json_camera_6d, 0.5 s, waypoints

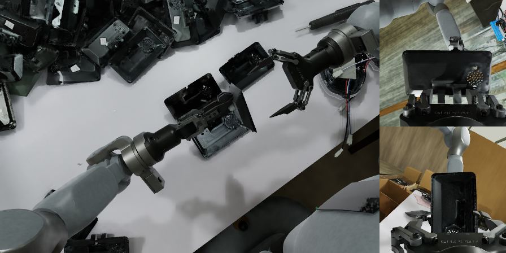R 147 -63 767, -85 52 -9, -49 -85 -20, 102. L 77 -50 763, 85 -51 -11, -1 -22 98, 54. Camera 947, 0 -32 -95
{"right": {"position": [0.147, -0.063, 0.767], "rotation": [0.181, 0.122, -0.976, -0.492, -0.848, -0.197], "gripper": 0.102}, "left": {"position": [0.077, -0.050, 0.763], "rotation": [0.520, 0.833, 0.188, -0.007, -0.216, 0.976], "gripper": 0.054}}

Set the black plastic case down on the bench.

{"right": {"position": [0.102, -0.038, 0.758], "rotation": [0.192, 0.123, -0.974, -0.472, -0.858, -0.202], "gripper": 0.102}, "left": {"position": [0.077, -0.050, 0.763], "rotation": [0.520, 0.833, 0.189, -0.007, -0.217, 0.976], "gripper": 0.018}}
